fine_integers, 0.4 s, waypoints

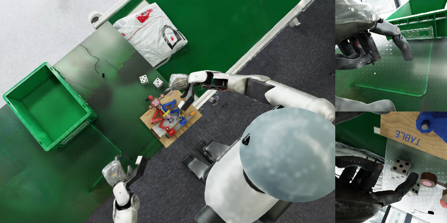R 450 -66 66, 2 24 -97, 76 62 17, 81, tips 98 81 102, 39 178 133, 15 103 70, -4 109 76, -20 105 68. L 354 358 149, 17 -17 -97, -98 1 -18, 56, tips 98 -97 97, 41 -161 135, 15 -102 70, -3 -112 70, -17 -107 70. Camera 246 168 1236, 14 -12 -98, -68 -73 -1
44959,-6607,6561,-12794,-27567,-3544,8119,9826,8056,10228,3940,17842,13343,1486,10346,6989,-357,10897,7627,-1962,10466,6832,35449,35779,14878,-21771,22261,-3886,5597,9809,-9670,9674,4140,-16132,13508,1523,-10151,6987,-268,-11189,7015,-1706,-10688,7001

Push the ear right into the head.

44981,-5326,6768,-12797,-27579,-3558,8621,9809,8118,10250,3940,17820,13349,1486,10346,6989,-356,10897,7627,-1962,10466,6832,35435,35779,14879,-21772,22269,-3887,5989,9788,-9721,9678,4136,-16045,13511,1522,-10146,7003,-268,-11189,7015,-1706,-10688,7001
